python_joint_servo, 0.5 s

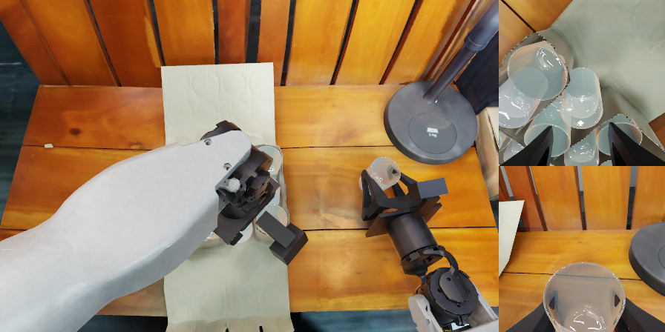R joints 15 -3 15 100 -7 -9 -3, 547 -70 63, 94 22 -24, 20 -97 -13, 43. L joints 45 50 -70 -107 -31 12 83, 475 164 101, 0 0 -100, -74 67 0, 46. Camera 327 155 693, 36 -2 -93, -2 -100 1
right.servo_j([0.256, -0.052, 0.258, 1.751, -0.124, -0.157, -0.053])
right.gripper.move(0.043)
left.servo_j([0.778, 0.874, -1.221, -1.875, -0.533, 0.210, 1.441])
left.gripper.move(0.046)

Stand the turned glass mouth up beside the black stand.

right.servo_j([0.241, -0.047, 0.270, 1.734, -0.002, -0.149, -0.073])
right.gripper.move(0.033)
left.gripper.move(0.045)
